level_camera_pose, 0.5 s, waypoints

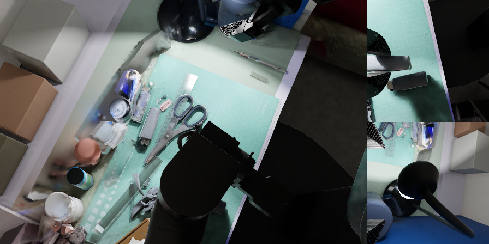R 88 678 383, -54 82 20, 29 -4 96, 105. L 50 817 78, -2 100 -6, -60 -6 -80, 27. Camera 878, 0 97 23, 100 0 0
R522669346446582520529496596105 L512704269498600494440494420027

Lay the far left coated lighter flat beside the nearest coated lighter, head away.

L517709269499600493458493409021
